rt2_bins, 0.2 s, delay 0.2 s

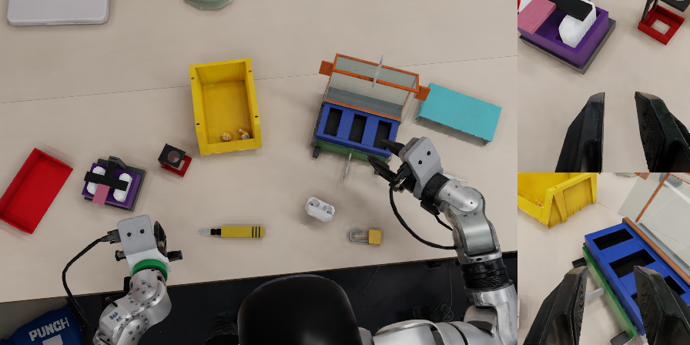R 311 -219 118, 77 53 -36, 57 -82 2, 33. L 260 199 70, 77 4 -64, 5 -100 0, 21. Camera 92 33 930, 26 -5 -96, -18 -98 0

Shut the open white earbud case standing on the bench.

0 120 136 124 129 129 138 149 123 107 129 128 129 109 188
